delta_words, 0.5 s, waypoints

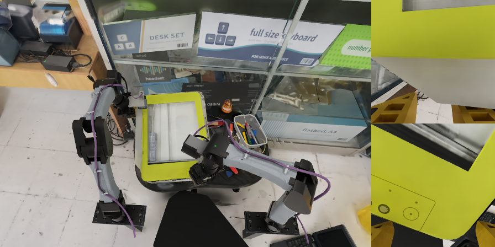R 78 826 290, -4 100 5, 85 1 52, 73. L -242 859 606, 31 93 21, 9 19 -98, 28. Camera 995, 0 85 53, 100 0 0

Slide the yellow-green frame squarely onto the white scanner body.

R right 3 up 1 away 4 tipaway 1 cw 1 close 1 L right 12 up 4 away 5 tipright 2 close 2
